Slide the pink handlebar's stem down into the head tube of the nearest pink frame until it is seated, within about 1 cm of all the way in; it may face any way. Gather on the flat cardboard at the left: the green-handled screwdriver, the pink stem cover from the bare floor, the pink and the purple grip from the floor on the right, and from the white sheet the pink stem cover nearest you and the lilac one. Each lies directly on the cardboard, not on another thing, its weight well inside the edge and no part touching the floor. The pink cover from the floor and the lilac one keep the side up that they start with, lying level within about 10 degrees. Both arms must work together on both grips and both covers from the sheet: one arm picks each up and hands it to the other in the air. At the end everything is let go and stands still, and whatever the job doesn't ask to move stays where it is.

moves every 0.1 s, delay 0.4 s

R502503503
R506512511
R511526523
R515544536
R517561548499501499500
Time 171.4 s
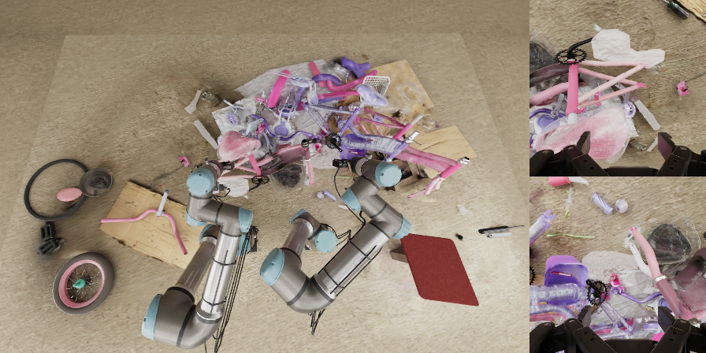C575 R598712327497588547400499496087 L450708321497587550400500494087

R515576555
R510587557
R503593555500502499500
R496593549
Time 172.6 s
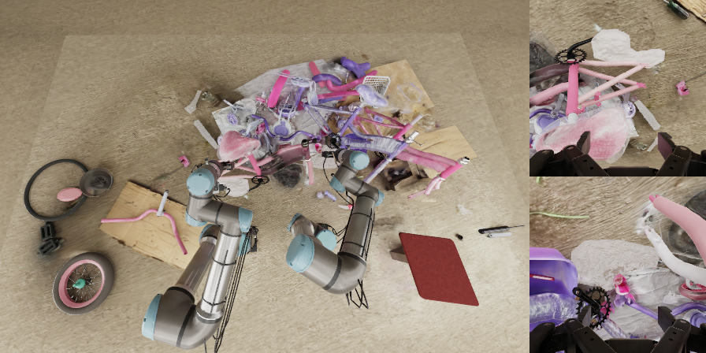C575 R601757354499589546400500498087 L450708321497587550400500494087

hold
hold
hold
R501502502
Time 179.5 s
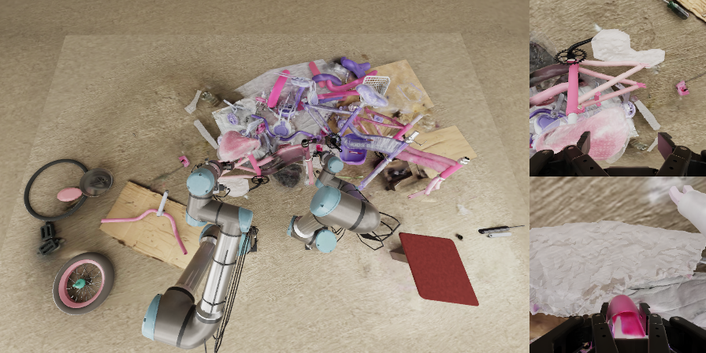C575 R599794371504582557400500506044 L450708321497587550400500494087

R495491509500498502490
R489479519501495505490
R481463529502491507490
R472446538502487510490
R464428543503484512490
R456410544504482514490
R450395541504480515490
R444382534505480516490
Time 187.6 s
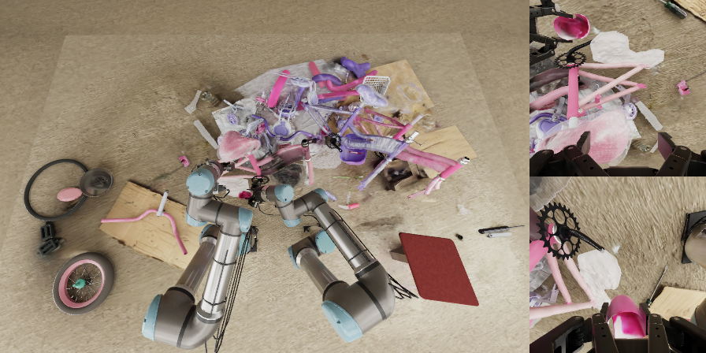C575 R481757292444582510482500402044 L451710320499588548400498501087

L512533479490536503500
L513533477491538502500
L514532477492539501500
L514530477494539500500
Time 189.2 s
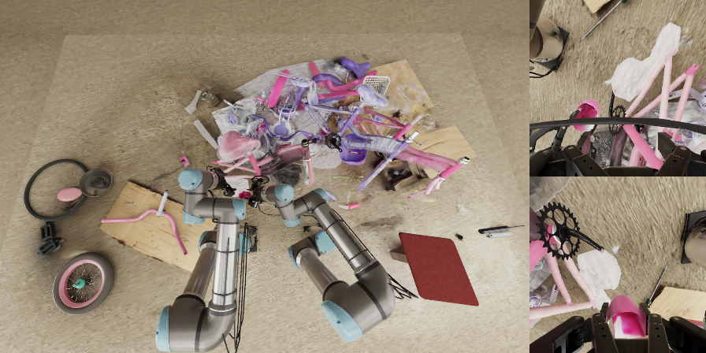C575 R481757292444582510482500402044 L461733303532593517451501587087

hold
L501502499500502499500
L503507496500506498500
L505513491500512496500
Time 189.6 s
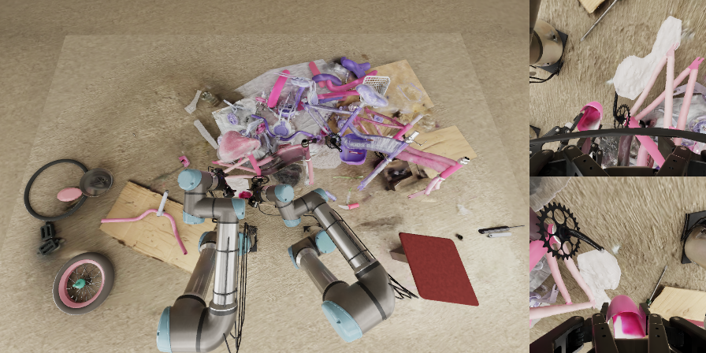C575 R481757292444582510482500402044 L462733302533593515455502589087

L508519486500519494500
L511524482501524492500
L513527480502528489500
L514527479504529488500
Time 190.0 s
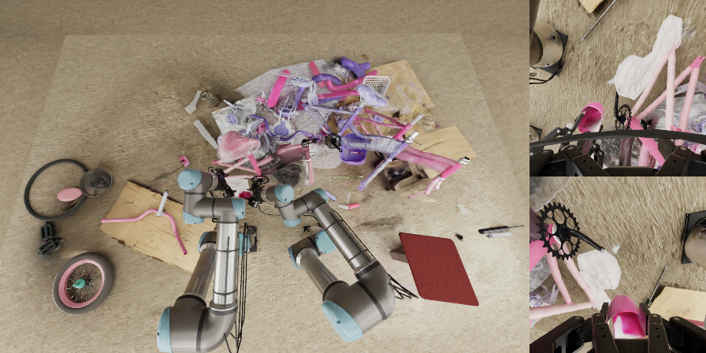C575 R481757292444582510482500402044 L462735301535593514457502590087

L514525480505527487500
L512520482506523488500
L509515486505518490500
L506509491504511493500
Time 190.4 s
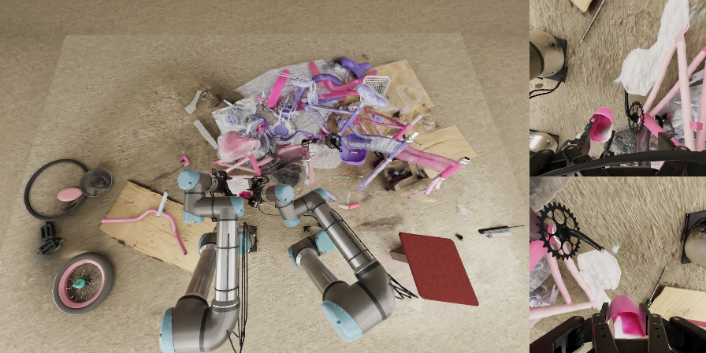C575 R481757292444582510482500402044 L465741297544590507477504597087

L504505495502507496500
L502503498501503498500
hold
hold
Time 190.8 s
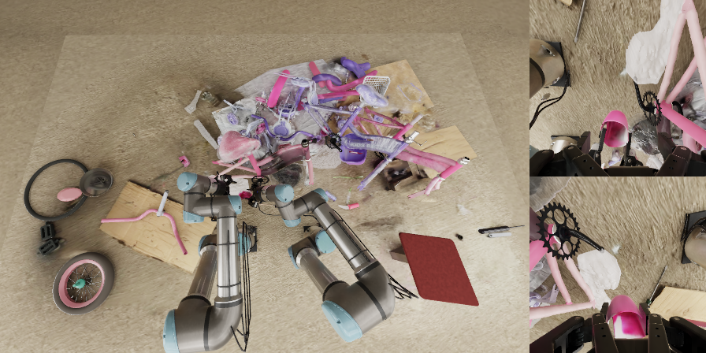C575 R481757292444582510482500402044 L468745293553585501496501600087

hold
hold
hold
L506512500
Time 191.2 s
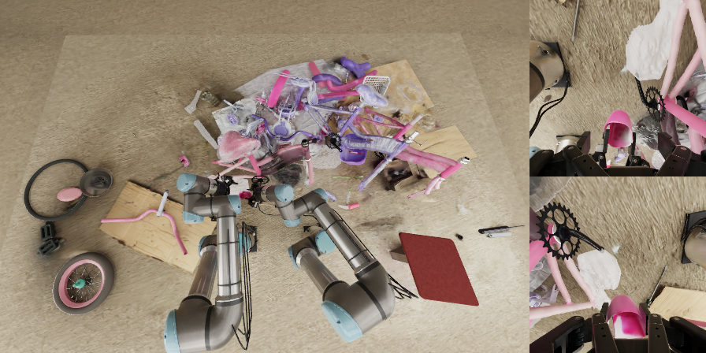C575 R481757292444582510482500402044 L468746292554584501499500600087

L518534499
L524545497
L522540497
L516528497
L509516498
L505508499
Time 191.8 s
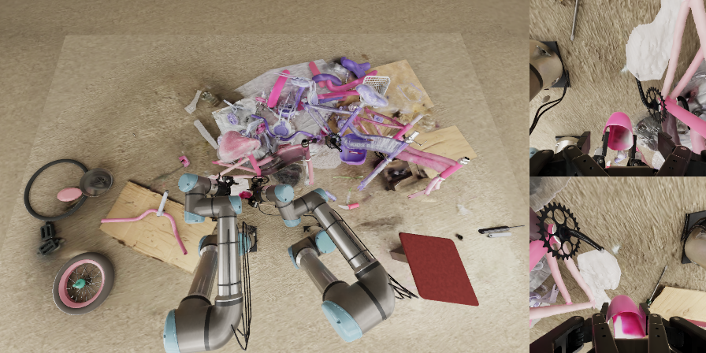C575 R481757292444582510482500402044 L470750292554584501499500600087

L502503499
hold
hold
L500500500500500500460
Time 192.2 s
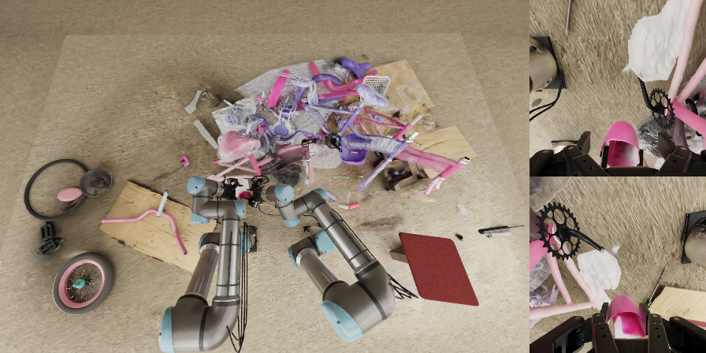C575 R481757292444582510482500402044 L474757291554584501499500600087

L500499500500500500460
L500499500500500500460
hold
L500499500500500500460
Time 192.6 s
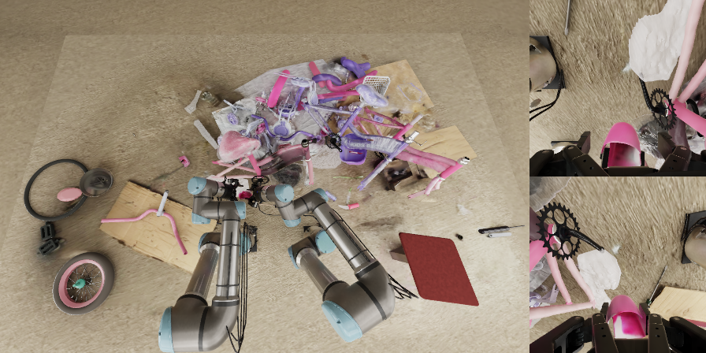C575 R481757292444582510482500402044 L474758291554584501499500600087

L500500501500500500460
R499499498 L499500502500500500460
R499499498 L499500502500500500460
R499499498 L499500502500500500460
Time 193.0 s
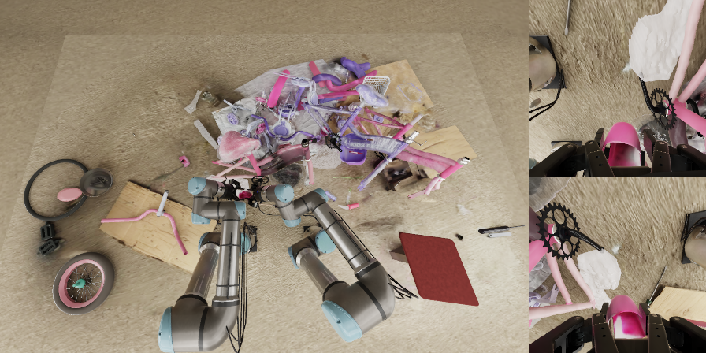C575 R481757292444582511482501402044 L475758291555584500499500600048

R499499498
R499499498
R499499498
R499499498
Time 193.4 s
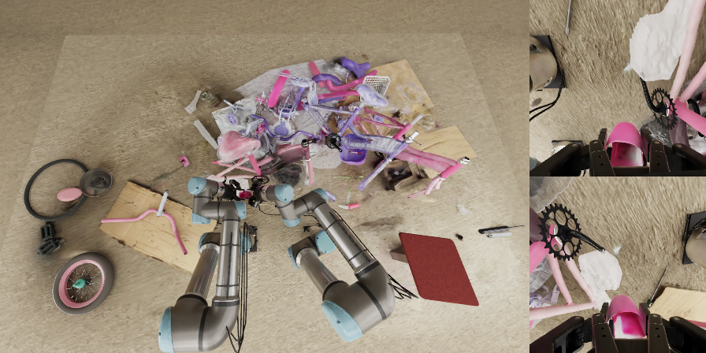C575 R481757293444582511482501402044 L475758291555584500499501600047

R499499498499500501528
R499499498499500501528
R499499498499500501528
R499499498500500500528
R499500499500500500522
R500500499500500500507
hold
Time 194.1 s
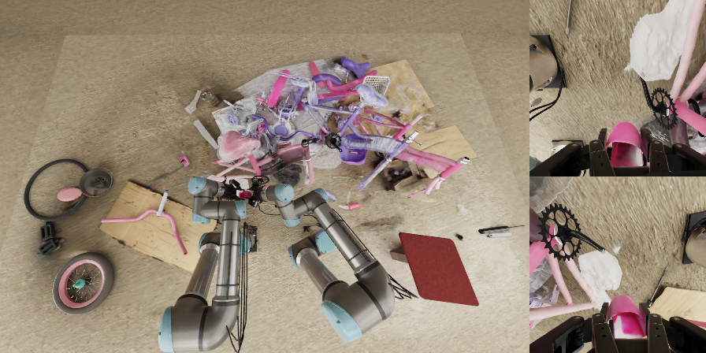C575 R481757292444582510482500402050 L475758291555584500499501600047

hold
hold
hold
hold
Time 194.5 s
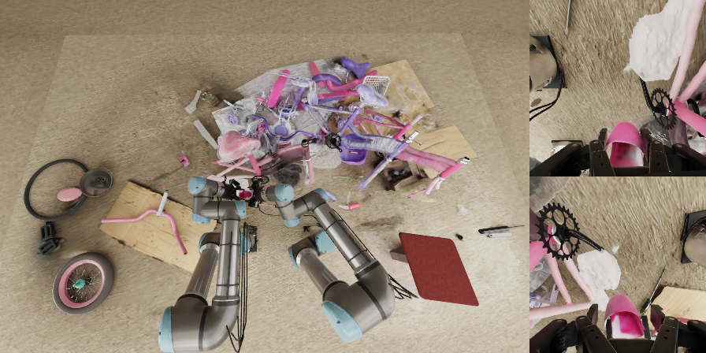C575 R481757292444582510482500402072 L474758291554584500499500600047

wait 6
L499500500
L493503501501501501490
L485507503502502503490
L474512505502504505490
L463517506502506507490
L451521506502508508490
L440526504502510509490
L430530500502512509490
L422533495501514509490
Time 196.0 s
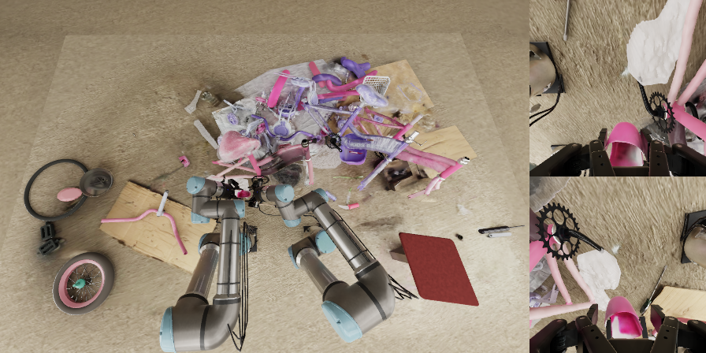C575 R481757292444582510482500402072 L470759292552585501501499600047

L416536488500516509490
L411538480499518508490
L408539472497519506490
L408540463496521504490
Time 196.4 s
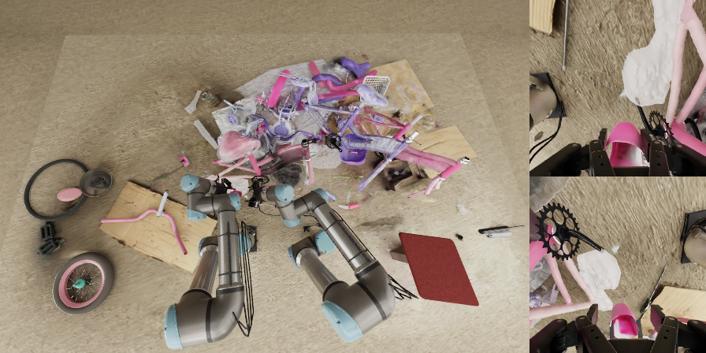C575 R481757292444582510482500402072 L456766293546589498510497600047

L409540455495521502490
L412540447495522499490
L417539441495522497490
L424537437495521494490
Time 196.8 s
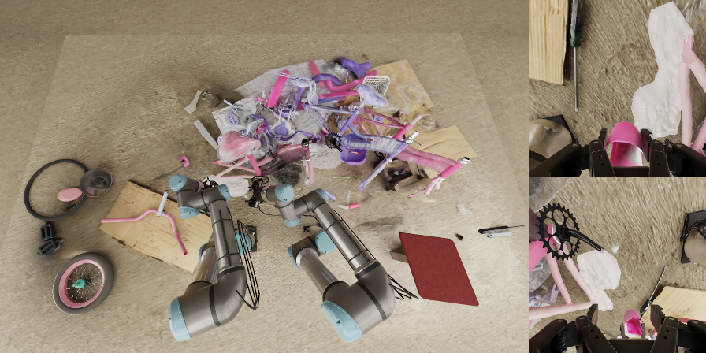C575 R481757292444582510482500402072 L434775289539592491524500597047

L431535434495521493490
L440532434495519491490
L448529435496518490490
L457526440497516490490
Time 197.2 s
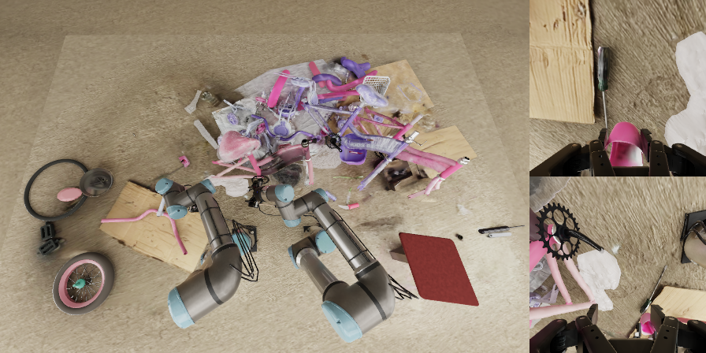C575 R481757292444582510482500402072 L413784277537591480542503591047

L466522447498513491490
L474518456498510492490
L482513468499507494490
L489508479499505496490
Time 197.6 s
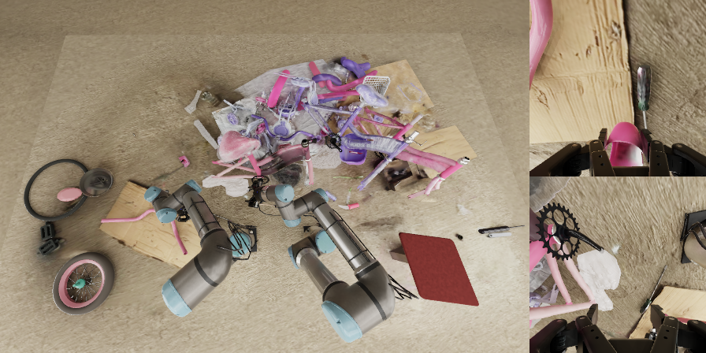C575 R481757292444582510482500402072 L399792261539587471556503583047

L494505488499503498490
L497502494
L498501497
hold
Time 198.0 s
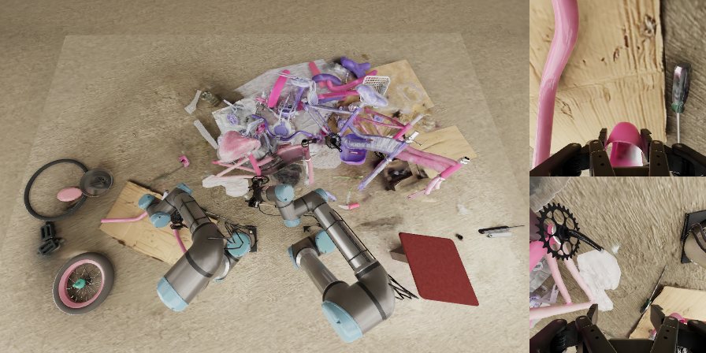C575 R481757292444582510482500402072 L393796251542584466562500578047

hold
L500506499
L500511500
L500516500
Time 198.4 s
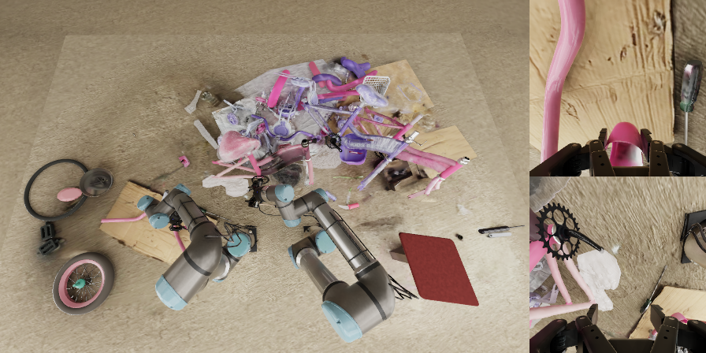C575 R481757292444582510482500402072 L392797250542584465563500577047

L501520500
L501521500
L501521500
L501519500
L501516500
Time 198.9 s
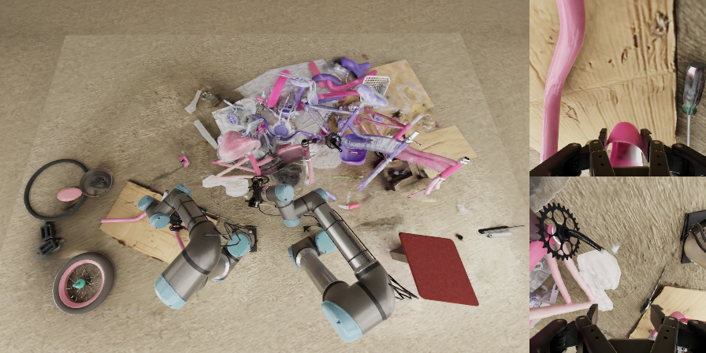C575 R481757292444582510482500402072 L391799250542584465564501577047

L501514500
L501513500
L501510500
L501507500
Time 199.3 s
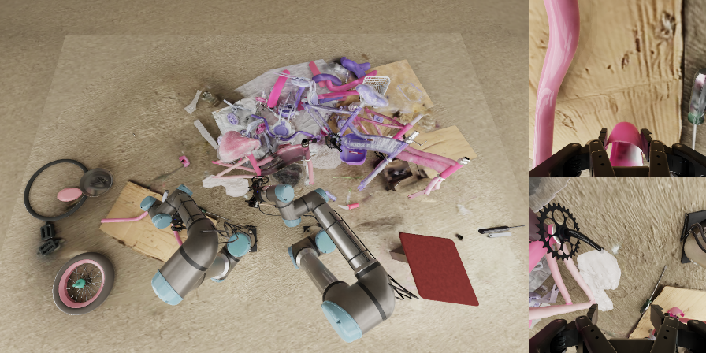C575 R481757292444582510482500402072 L391804250542584465564501577047

R500500500500500500460 L501504500500500500522
R500500500500500500460 L501502500500500500522
R500500500500500500460 L501501500500500500522
L501500500500500500522
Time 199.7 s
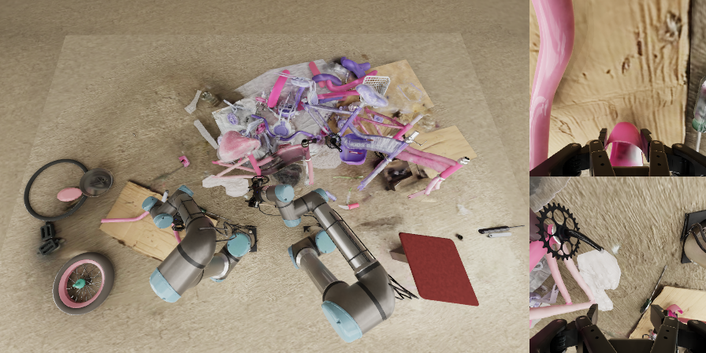C575 R481757292444582510482500402072 L392807250542584465564501577047

R500500500500500500475 L500500500500500500517
R500500500500500500490
hold
hold
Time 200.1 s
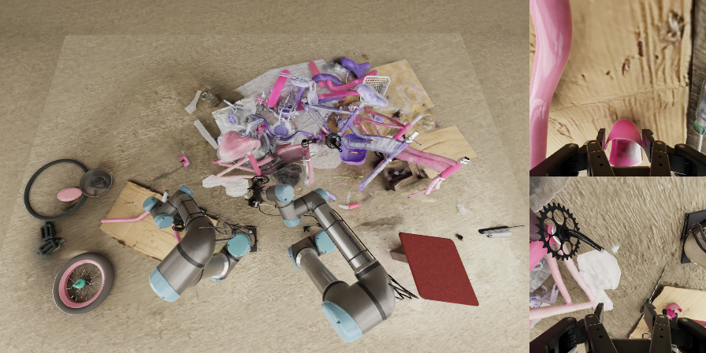C575 R481757292444582510482500402042 L392807250542584465564501577068

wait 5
R500496500 L500493500
R500493500 L500488500
R500489500 L500482500
R500487500 L500478500
R500488500 L500481500
R500488500 L500480500
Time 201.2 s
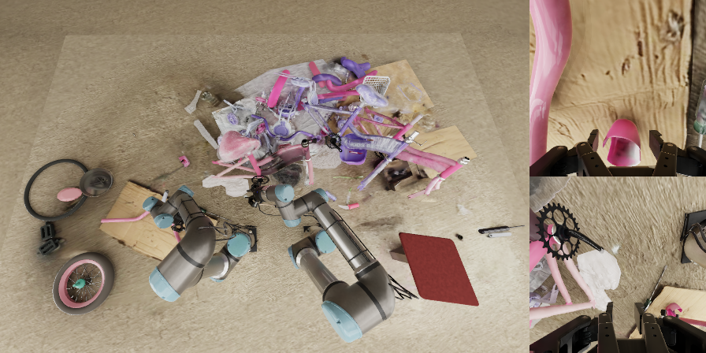C575 R481756292444582510482500402032 L392807250542584465564501577069

R500487500 L500480500
R500486500 L500478500
R500485500 L500476500
R500488500 L500480500
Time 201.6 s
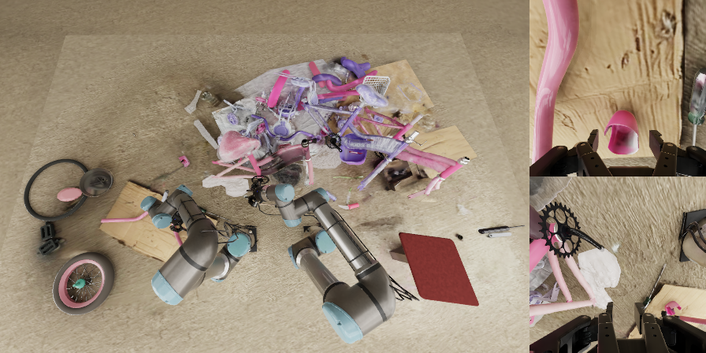C575 R481754292444582510482500402032 L392802250542584465564501577069

R500491500 L500486500
R500495500 L500491500
R500497500 L500496500
L500498500
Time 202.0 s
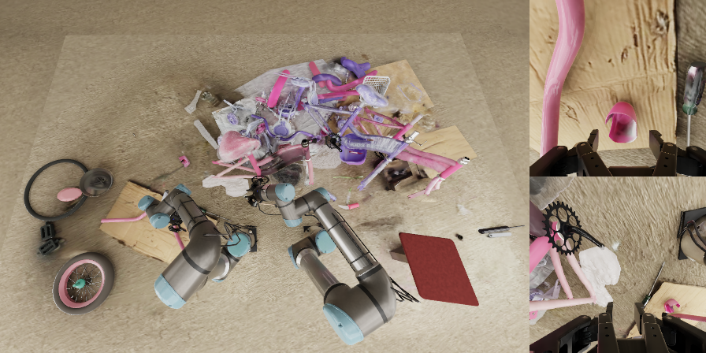C575 R481750292444582510482500402032 L392797250542584465564501577069

hold
hold
hold
hold
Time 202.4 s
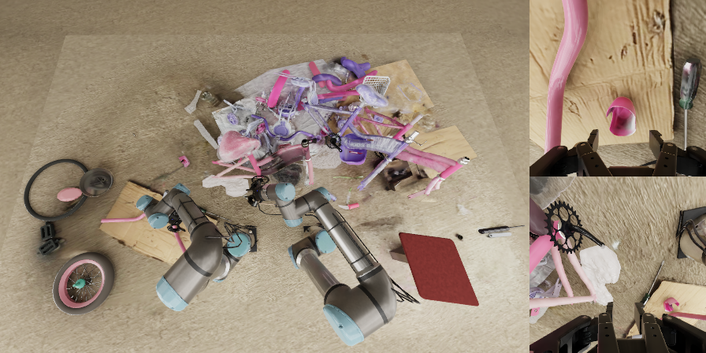C575 R481749292444582510482500402032 L392795250542584465564501577069

hold
R501499503500500499500
R503497511498503497500
R507492524497506494500
R512488539494510490500
R519482555492514485500
R527476567490517481500
R535471576488520478500
R544466582487522475500
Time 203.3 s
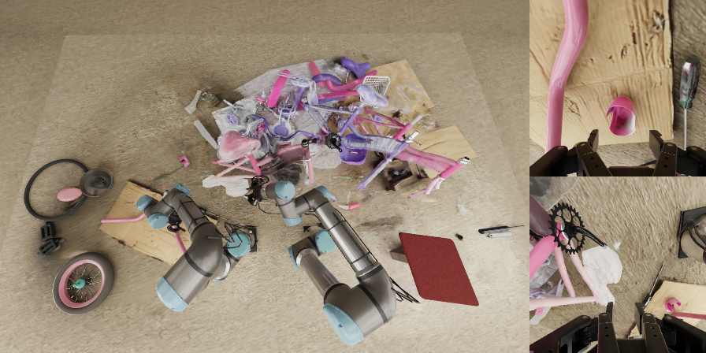C575 R482748295446584511479499402032 L392795250542584465564501577069

R553461584486523473500
R561458582485524471500
R568455578485524470500
R573453572486523469500
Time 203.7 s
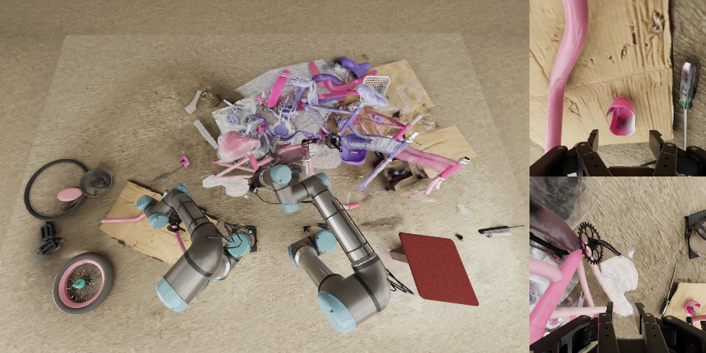C575 R488742312462592510465495407032 L392795250542584465564501577069

R575452565486522469500
R575452557487520470500
R572454549488518472500
R567458540490515475500
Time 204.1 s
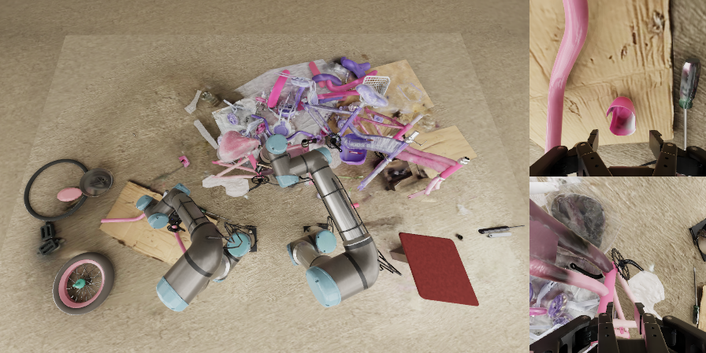C575 R503731331486599503445495416032 L392795250542584465564501577069

R559463532491513478500
R549470524493510482500
R536478517495507487500
R524487511497504491500
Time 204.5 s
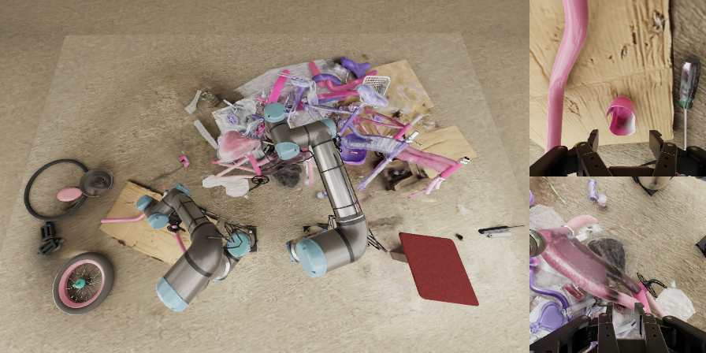C575 R520720345511599493432502427032 L392795250542584465564501577069

R514493507498502495500
R508497504499501497500
R504500502
R502501501
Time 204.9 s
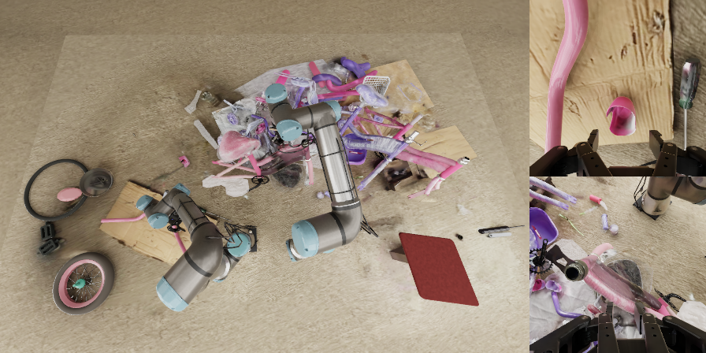C575 R531712350523596486427508432032 L392795250542584465564501577069

hold
hold
R502506506500501500500
R508520521501504499500
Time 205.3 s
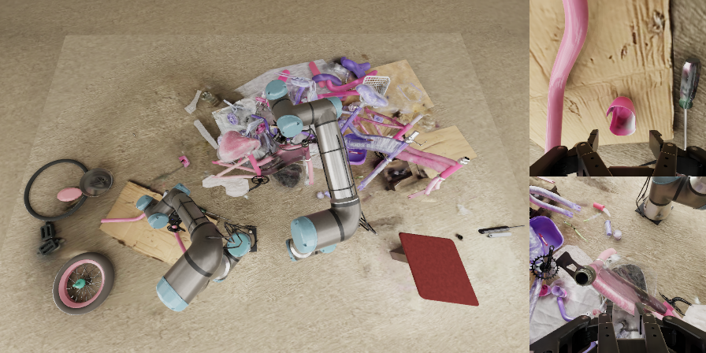C575 R533711351526596485427509432032 L392795250542584465564501577069

R519542542502507497500
R533568564504511495500
R549595583505514493500
R542581568505512494500
R555598574506514493500
R567612574506516492500
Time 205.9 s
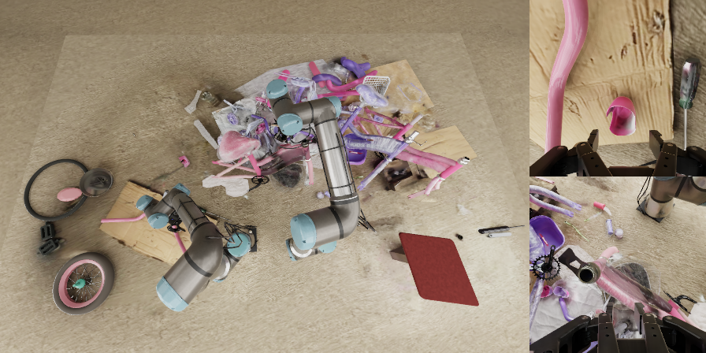C575 R536718357527595485425511435032 L392795250542584465564501577069

R556592558505514494500
R568606557505516493500
R551578538504512495500
R562591537505513494500
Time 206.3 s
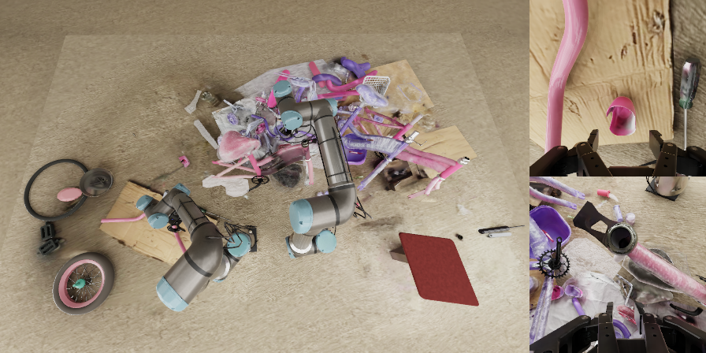C575 R548740376531594486418518445032 L392795250542584465564501577069

R569599533505514493500
R557581525504511494500
R559582520504512494500
R553574514503511494500
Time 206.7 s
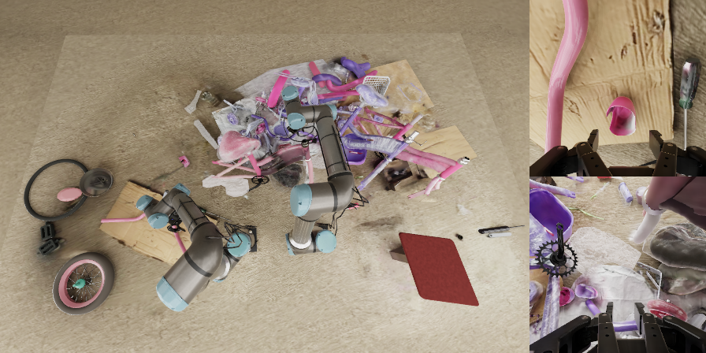C575 R563763389534593486414525456032 L392795250542584465564501577069

R544561509503509495500
R531543506502506497500
R519526503501504498500
R510514501
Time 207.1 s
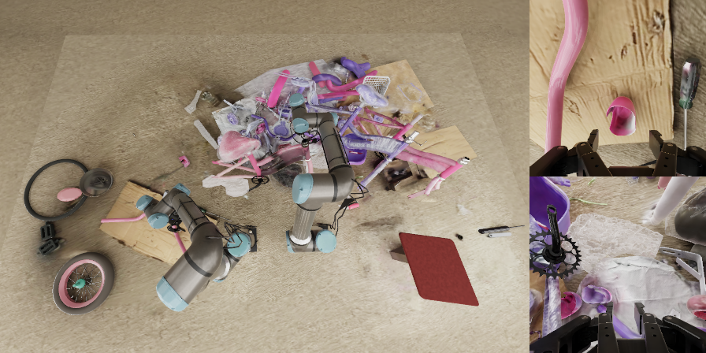C575 R578783395538592486411531466032 L392795250542584465564501577069

R505507500
R502504500
R501502499
hold
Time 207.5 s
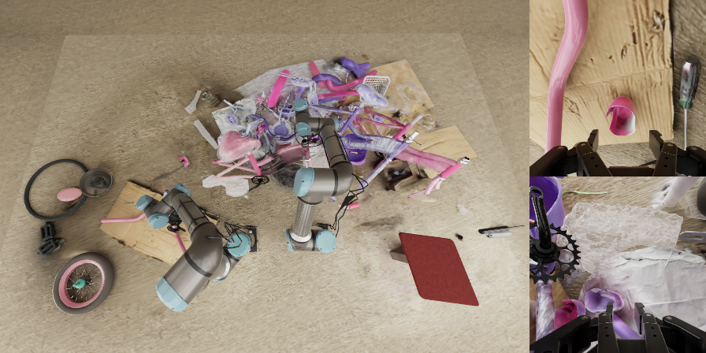C575 R585793396539591485410534471032 L392795250542584465564501577069

hold
hold
hold
hold
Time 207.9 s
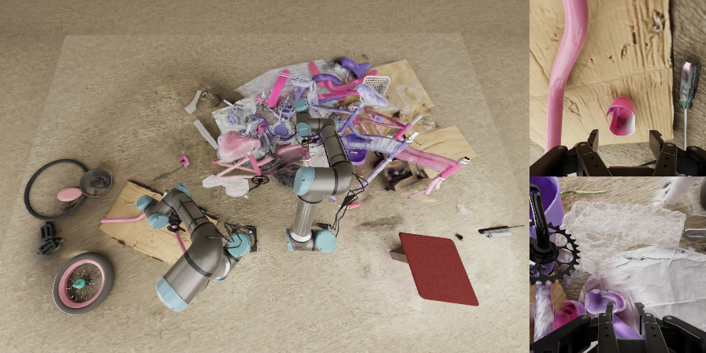C575 R586794396539591485410534472032 L392795250542584465564501577069

hold
R499500501503504499500
R499501502505509497500
R500502503507514495500
R500502504509518494500
R502507503508517494500
R503510502506514495500
R504510501504510497500
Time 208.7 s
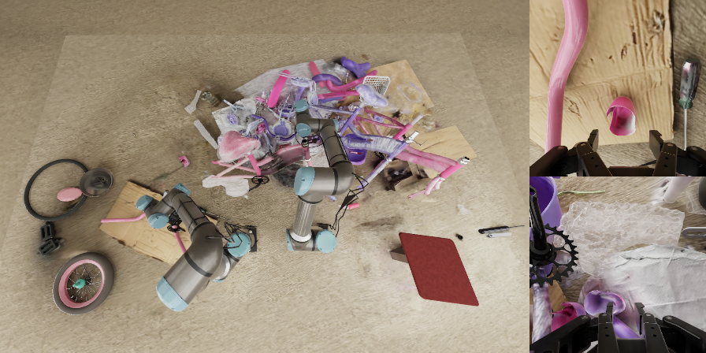C575 R586794396540590485410536477032 L392795250542584465564501577069

R504511500503506498500
R505512500501503499500
R505512499
R505512499
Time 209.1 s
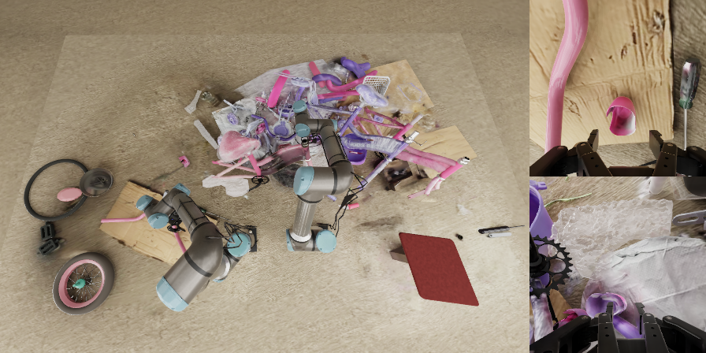C575 R586796397542589485409541491032 L392795250542584465564501577069

R505511498
R505510498
R505509498
R504509499
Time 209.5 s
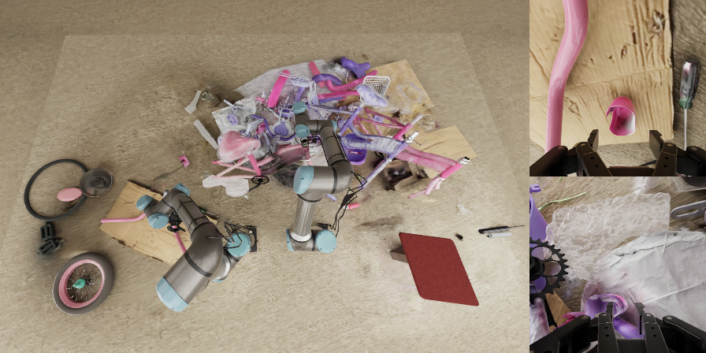C575 R587798397542589485409542494032 L392795250542584465564501577069

R504508499
R503508499
R503506499
R502506499
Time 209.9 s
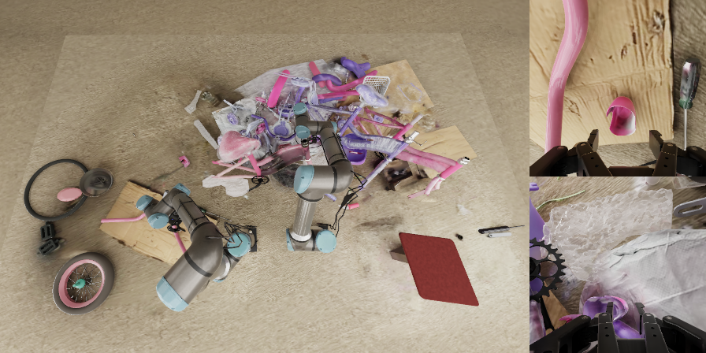C575 R588800396542589485409542494032 L392795250542584465564501577069

R502505499
R502505499
R502505499
R502505499
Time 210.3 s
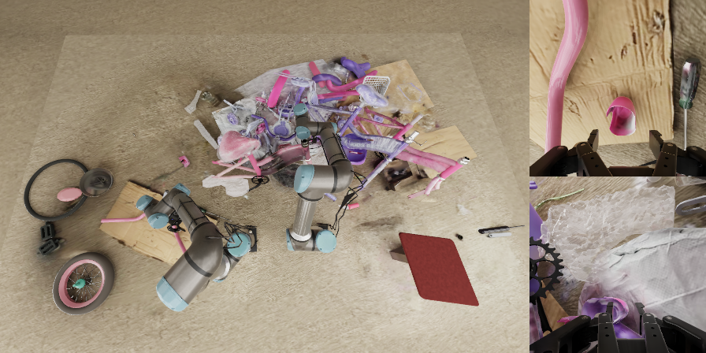C575 R589801396542589485409542494032 L392795250542584465564501577069

R502505500
R502505500
R502505500
R502505499
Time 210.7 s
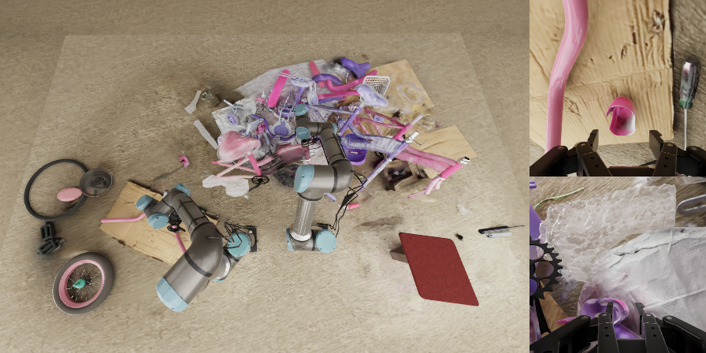C575 R589802396542589485409542494032 L392795250542584465564501577069

R502505499
R502506499
R502505499
R502504499
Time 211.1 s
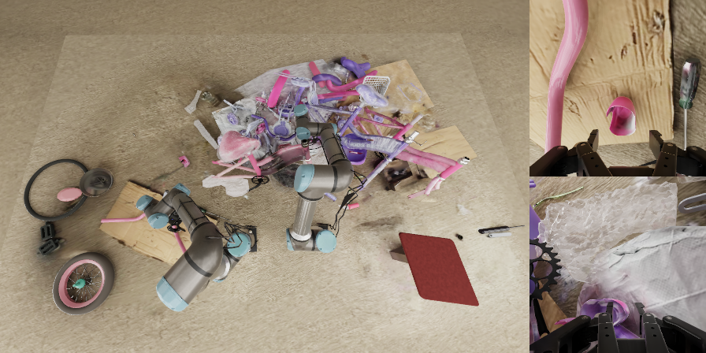C575 R589803396542589485409542494032 L392795250542584465564501577069

R502503499
R501503500
R501502500
hold
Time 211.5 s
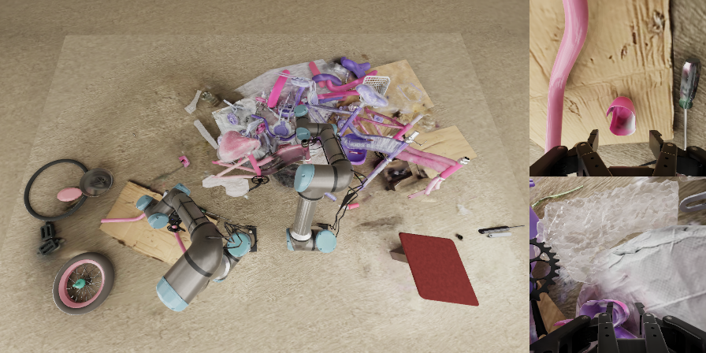C575 R590804396542589485409542494032 L392795250542584465564501577069

hold
hold
R500499500501500500468
R500499500501500500468
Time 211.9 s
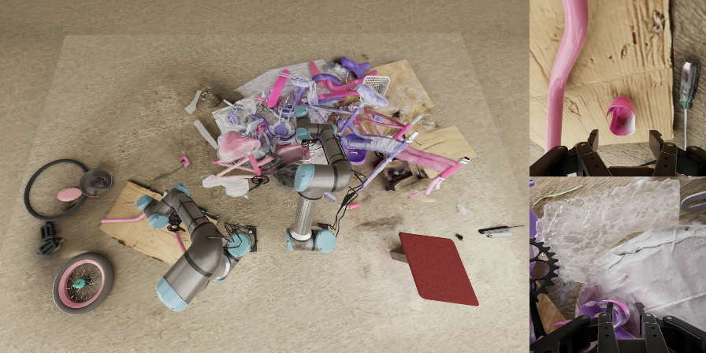C575 R590804396542589485409542494032 L392795250542584465564501577069

R500499500501500500468
hold
R500498500500500500483
R499498500500500500486
